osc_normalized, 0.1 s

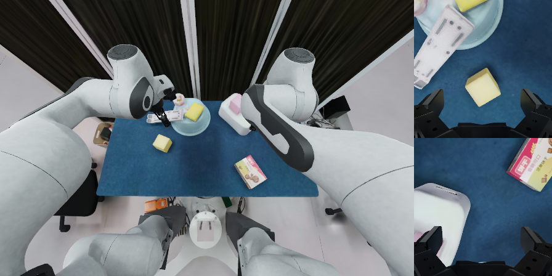R 519 -169 268, -1 1 -100, -92 39 2, 85. L 488 242 269, 0 -1 -100, -75 -66 0, 85. Camera 191 11 858, 35 4 -93, 11 -99 0

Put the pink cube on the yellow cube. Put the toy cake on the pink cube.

[0.062, 0.023, -0.011, 0.003, -0.002, -0.029, -1.00, 0.050, -0.003, -0.011, 0.001, -0.003, 0.063, -1.00]
